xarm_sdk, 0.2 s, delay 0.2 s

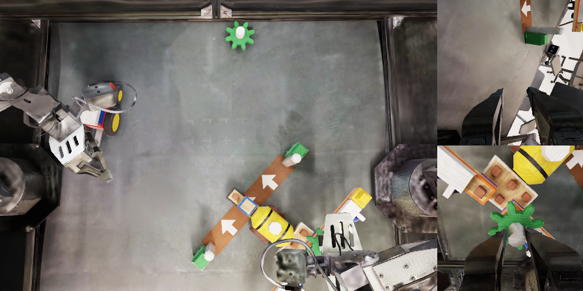R -118 -210 159, 0 0 -100, 100 5 0, 19. L 29 209 188, -51 -47 -72, -55 -47 69, 29. Camera -6 -8 861, 12 1 -99, 0 -100 -1
right.set_servo_cartesian([-118.0, -210.4, 158.8, 179.9, -0.2, 92.7])
right.set_gripper_position(254)
left.set_servo_cartesian([28.6, 209.4, 187.5, 136.0, -1.2, -48.5])
left.set_gripper_position(375)

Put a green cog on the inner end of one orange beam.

right.set_servo_cartesian([-117.9, -209.5, 156.4, 180.0, 0.1, 92.7])
right.set_gripper_position(0)
left.set_servo_cartesian([25.8, 210.5, 181.6, 135.9, 0.3, -48.5])
left.set_gripper_position(387)
